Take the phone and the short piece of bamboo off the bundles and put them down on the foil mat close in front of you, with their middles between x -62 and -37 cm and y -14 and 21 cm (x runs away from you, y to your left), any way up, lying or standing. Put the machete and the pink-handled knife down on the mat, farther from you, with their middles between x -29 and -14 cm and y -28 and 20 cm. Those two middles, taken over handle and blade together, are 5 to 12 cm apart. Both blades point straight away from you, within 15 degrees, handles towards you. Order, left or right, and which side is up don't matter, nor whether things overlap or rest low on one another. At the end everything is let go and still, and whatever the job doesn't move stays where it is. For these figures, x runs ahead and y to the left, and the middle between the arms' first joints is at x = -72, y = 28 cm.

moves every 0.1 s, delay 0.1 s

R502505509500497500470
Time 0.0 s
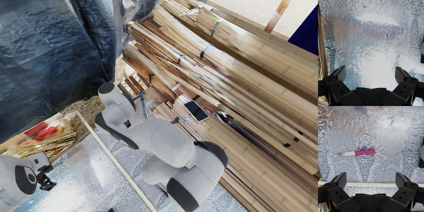C559 R443712347502600499572498430085e526625266 L363710272500600501567501426085e444626185

R504509519500494500470
R507517534500490500471
R511526546499487499486
R513536560499483498500
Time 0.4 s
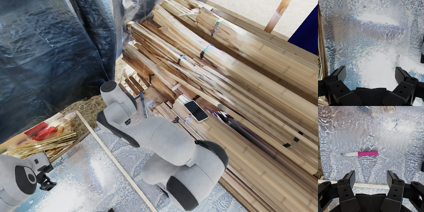C559 R444712352499600500576501435055e525625267 L363710272500600501567501426085e444626185

R515543570498480497500
R515547579498478496500
R515548585498477496500
R514548588499476495500
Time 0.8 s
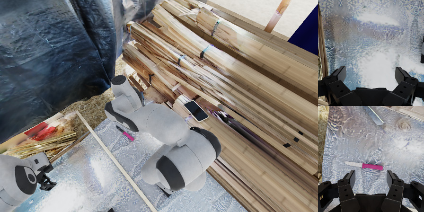C559 R448722370497600501587503451055e518620279 L363710272500600501567501426085e444626185

R515549590499475495500
R515549589499476495500
R514550589499477495500
R512552587498478497500
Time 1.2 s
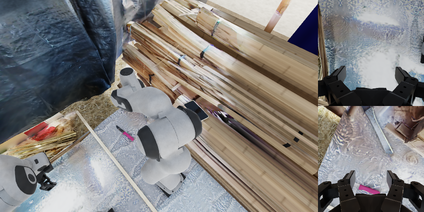C559 R454734394498600501597502474055e503619298 L363710272500600501567501426085e444626185

R511554586498478498500
R510555580498478498500
R510556576499479498500
R507552564499480498500
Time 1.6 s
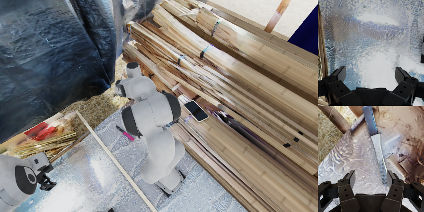C559 R458746417499600501600501497055e489624318 L363710272500600501567501426085e444626185

R504549555499482499500
R500541542498485500500
R499535534498487501500
R497524523499491501500
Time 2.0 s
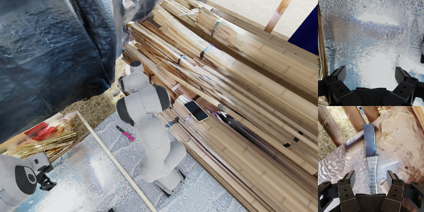C559 R461758431501600501599499516055e481632332 L363710272500600501567501426085e444626185

R497516514499495501500
R496510508
R496508505
R496507504
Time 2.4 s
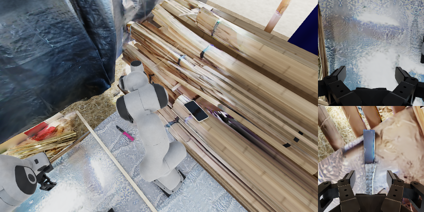C559 R461761435502600501598498521055e479636336 L363710272500600501567501426085e444626185

R497508503
R498508503
R499507503
R500505503
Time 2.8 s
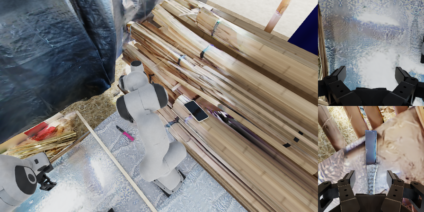C559 R461762436501600500598499522055e479636337 L363710272500600501567501426085e444626185

R500502502
hold
R499498499
R499498498
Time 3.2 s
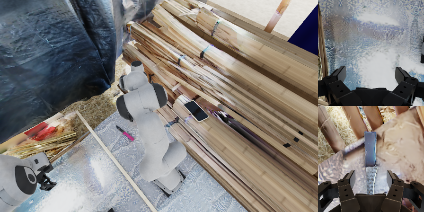C559 R461764437501600500598499522055e478638338 L363710272500600501567501426085e444626185

R500498498
R500498498
R501498498
R501498498
R501498498
R500498498
R501498498
R500498498
R500498498
R500498498
R500498498
R500498498
R500506501
R499515503
R499528506
R498539509500501500500
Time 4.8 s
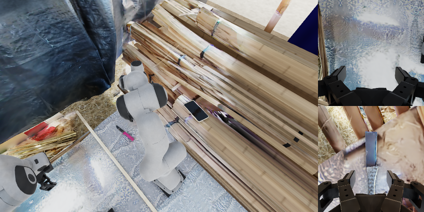C559 R460764436500600500598500521055e478638339 L363710272500600501567501426085e444626185

R498549512
R499553515
R498549516
R498544515
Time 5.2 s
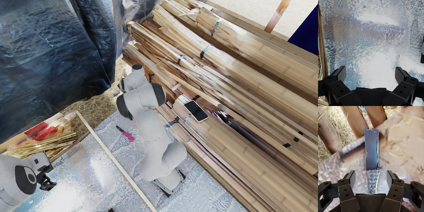C559 R460773436500600498598500520055e477642343 L363710272500600501567501426085e444626185

R498534514
R498527513
R498518512
R498513511
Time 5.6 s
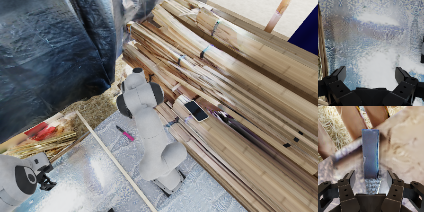C559 R460781437500600498598500520055e475646347 L363710272500600501567501426085e444626185

R498511511
R498510510
R498511510
R498511509
R498511508
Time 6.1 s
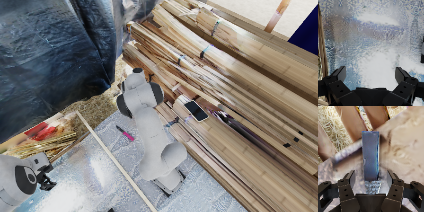C559 R460782438500600499598500520055e475647347 L363710272500600501567501426085e444626185

R499509506
R499505504
R500501502
R500498501
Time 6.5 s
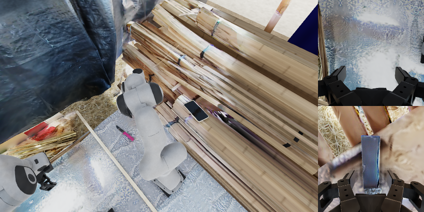C559 R460785440501600500598500521055e475650349 L363710272500600501567501426085e444626185

R500496499
R500497498
R500497497
R500497497
R500497497
R500497497
R500497497
R500497497
R500497497
R500498497
R500498497
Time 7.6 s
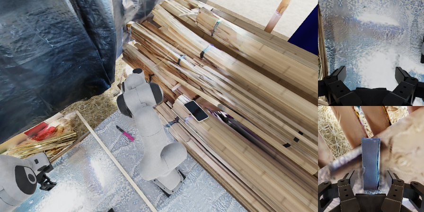C559 R460785440500600500598500521055e474650349 L363710272500600501567501426085e444626185

R501499497
R501499496
R501500497
R501500497
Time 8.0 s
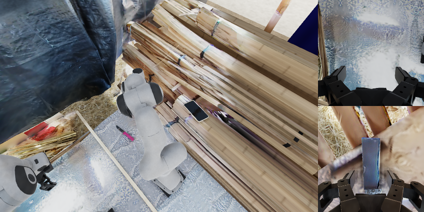C559 R460784440500600500598500521055e475650349 L363710272500600501567501426085e444626185

hold
hold
R500500500500500500460
R500500501500500500460
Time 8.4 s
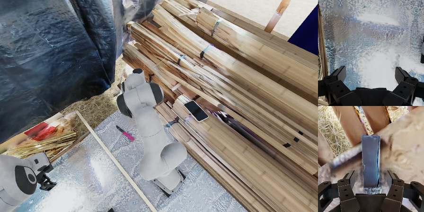C559 R460784439500600500598500520055e475649349 L363710272500600501567501426085e444626185

R500500501500500500460
R500500501500500500460
R500500501500500500473
R500500501500500500472
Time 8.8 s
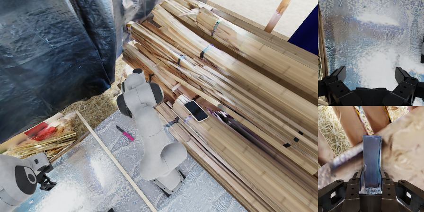C559 R460784439500600500598500520028e475649349 L363710272500600501567501426085e444626185

R500500501500500500472
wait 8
R500490501500503500490
R500480501500507500490
R498468498500520500490
R497458495501532500490
R493457487501540499490
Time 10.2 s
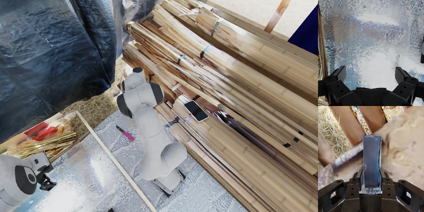C559 R460780440500600499599500511028e475647347 L363710272500600501567501426085e444626185

R489461478501543499490
R485473465500545499490
R483482457500545500490
R482491450500546499490
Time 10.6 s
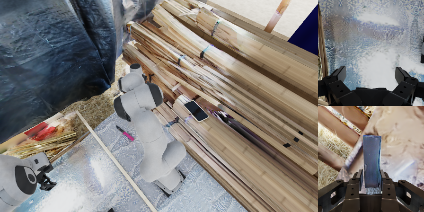C559 R456770435500600499595500468028e474641340 L363710272500600501567501426085e444626185

R482495447501546499490
R481496447502546499490
R480496448502546500490
R481495449503546500490
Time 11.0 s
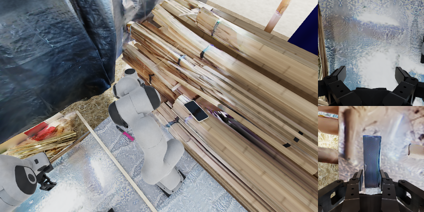C559 R450769421501600498570498429028e471636331 L363710272500600501567501426085e444626185

R481494451503546500490
R482494452503546500490
R482494452503546501490
R482494453503545501490
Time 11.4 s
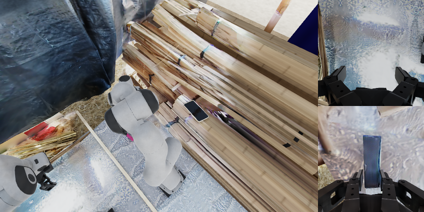C559 R443769406501600498531497405028e470631323 L363710272500600501567501426085e444626185

R482494453503545501490
R482496455503546501490
R483499457503546501490
R486506465503545501490
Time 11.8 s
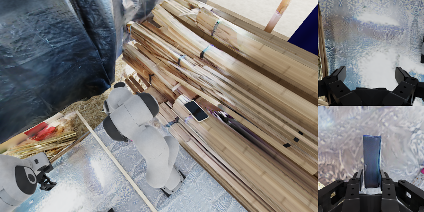C559 R437769392501600498485498401028e471628316 L363710272500600501567501426085e444626185

R490514471502545501490
R494521482502542501490
R498527491503540500490
R500529500503528499490
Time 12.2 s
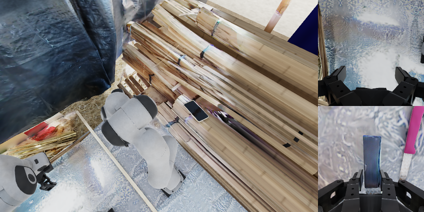C559 R433772382499600497444496417028e470628312 L363710272500600501567501426085e444626185

R501531505504518497490
R501529507504510497490
R501526509504506497490
R500520511503504498490
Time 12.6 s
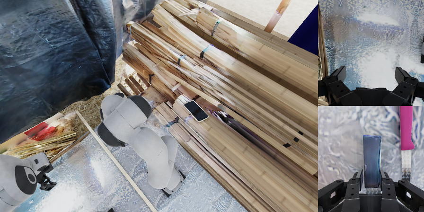C559 R433779380498600497430497429028e465630313 L363710272500600501567501426085e444626185

R499515512503503498490
R498510513503502499490
R497507513503501499490
R497506512503501499520
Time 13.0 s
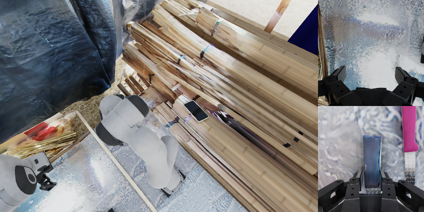C559 R434782380499600497429497430028e462632314 L363710272500600501567501426085e444626185

R498506512503501499520
R498506512503501499520
R499506510503501499514
R500507506
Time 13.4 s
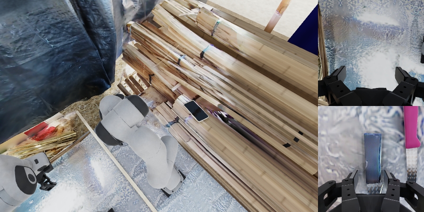C559 R433782382499600499428498431046e462632315 L363710272500600501567501426085e444626185

R501506503
R501504500
hold
R500498499
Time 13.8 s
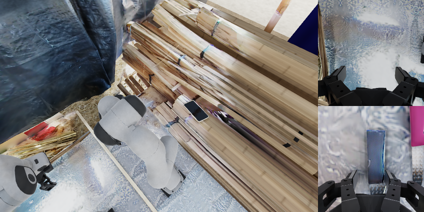C559 R433784383500600500428500431048e460634315 L363710272500600501567501426085e444626185

R499497499
R499497499
R499497499
R500487499
R500476499
R502460500500500499500
R503446499500501499500
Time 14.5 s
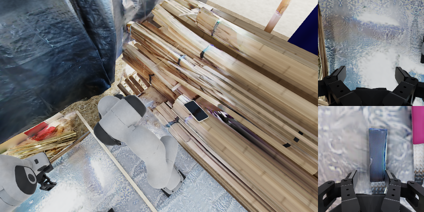C559 R433783385501600501428501431048e461633315 L363710272500600501567501426085e444626185

R505430497500501499500
R507421493500502499500
R514414489499502499500
R519412485499503499500
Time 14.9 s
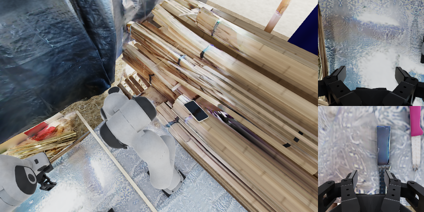C559 R434764390505600506427508432048e473626309 L363710272500600501567501426085e444626185

R528414482499503500500 L506503507500503500463
R534415483499503500500 L513507514500506500463
R543419484500503500537 L523512525500512500465
R551423486502502499537 L531518535500516500479
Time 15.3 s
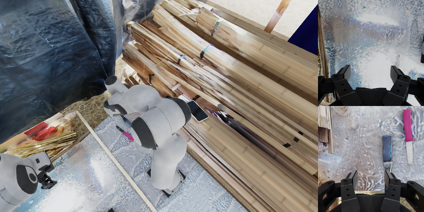C559 R441739389509599506425510434048e502620305 L364710273499600500565501424062e443626185

R560430486503502498537 L541524545500520499493
R566436485504502497525 L546529552500522498500
R572444483504503496513 L551533558500525497500
R575450481505503496500 L553536561499526497500
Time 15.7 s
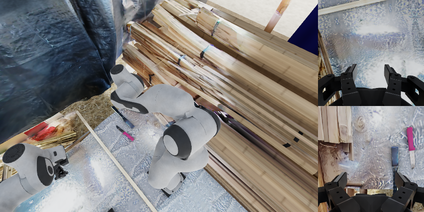C559 R457717387511599507424513436084e527622297 L375715285498600501549502413048e440624186

R578457480505502496500 L554537563499527497500
R581463479505501496500 L555536565498528497500
R584471478505500496500 L555535567498528497500
R586476478505500495500 L555534569498528496500
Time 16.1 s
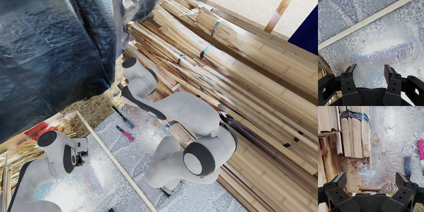C559 R479702384515598509422518440085e542629283 L391724302497600502523502403048e432621195

R588484477505500495500 L555535569498528496500
R589490477505500495500 L555535569498528496500
R589499477505500495500 L554538568498528497500
R589505477505500495500 L553541567498529498500
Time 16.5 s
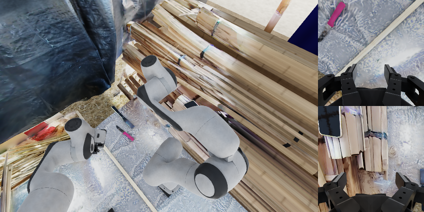C559 R505694380519597512421523443085e550637268 L408732320499600502495502400048e425618212

R588510477504500496500 L550546565498529499500
R586513478504500496500 L549551563498529499500
R580517481504499496500 L545553557498528499500
R573520483504499496500 L541554553498526499500
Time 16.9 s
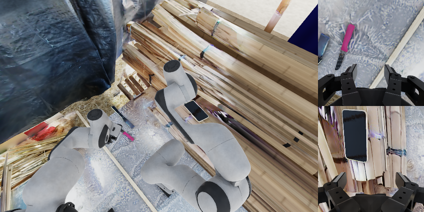C559 R532693376524596515421528446085e551646253 L424743336499600501467501406048e419621233

R559525488504499497500 L534550545498522499500
R548529494504499497500 L529546539499520499500
R533530499503498497500 L522538532499516499500
R524529502503497497500 L517531526500513500500
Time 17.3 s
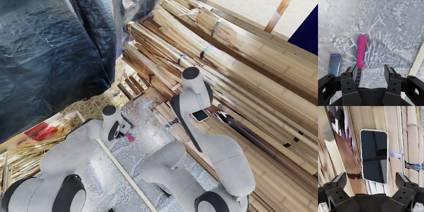C559 R552698373526595516420531449085e551653245 L434757347500600500447500415048e415628250

R512522502502497498500 L510520518500509500500
R505515501502497498500 L506512513501505500500
R501510499502497498500 L502507509501503501500
R500509499502497498500 L501504507501503501500
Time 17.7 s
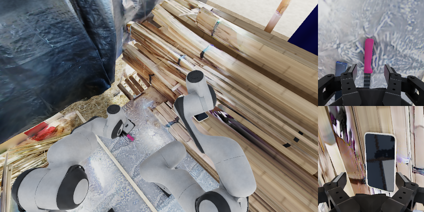C559 R557702373527595517420532449085e552654244 L438762351501600499441500419048e414632257

R500509499502497498500 L501504506
R500509499502497498500 L501505506
R499508498501497499500 L501505505
R498506498 L501505504
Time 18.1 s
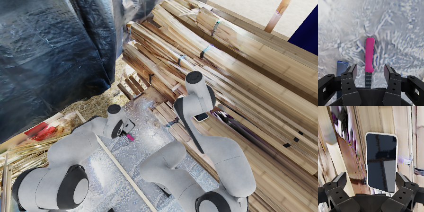C559 R557703373529594518421534448085e552655244 L438762352500600500440500420048e414632257

R499503499 L500504503
L499503502
hold
hold
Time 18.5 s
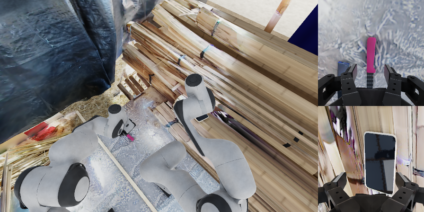C559 R556704373528594519422534447085e553658243 L438763353500600500439500421048e414633259

L500498499
L500498499
L500498499
L500498499
L499498499
L499498499
L499498498
L499498498
L499498498
L499498498
L499498498
L499498498
L499499498
R500508500 L500507498
R500517499 L500516498
R499529498499500501500 L500528498
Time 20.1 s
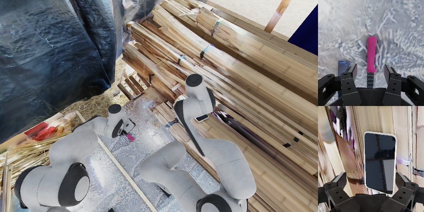C559 R557705373528594519422534447085e553658242 L438763353500600500439500421048e414634259

R497537498 L502538499
R496538499 L504546501
R495536498501500502500 L505549502
R496529498500501502500 L506546503
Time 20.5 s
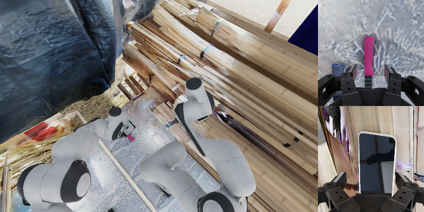C559 R557714373526595517423531445085e554658243 L437771352499600500438500422048e414636262

R497523498500502503500 L505540504
R498518499500502503500 L505531506
R499515501499502504500 L504523507
R500512502499502504500 L504516508500497500500
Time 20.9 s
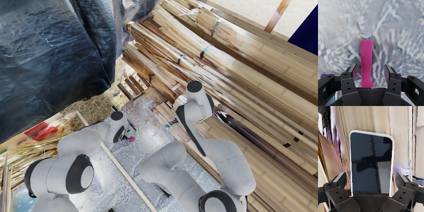C559 R557721372523596515422528444085e555659243 L437780351500600500438500422048e414640267

R501509503498501505500 L504512508500497500500
R502506506498501505500 L504509508
R502503508498500506500 L504509507
R501502509498500506500 L504509506
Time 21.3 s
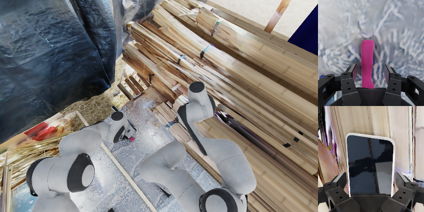C559 R558724372521597513420524445085e555658244 L437781351500600500438500421048e414641268

R500501509497500507500 L504510506
R499501508497500508500 L503509505
R499501508496500508500 L503507504
R500501507496499508500 L501504503
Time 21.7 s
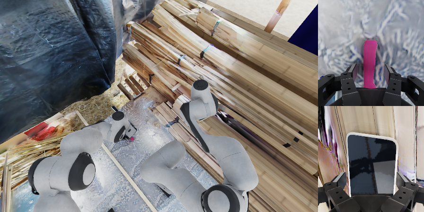C559 R560725373517598511419520445085e557658247 L438783352500600500439500420048e414642269

R500501506496499508500 L500501502
R500501506496500507500
R500501506496500507500 L499497500
R500501505495500507500 L500497499
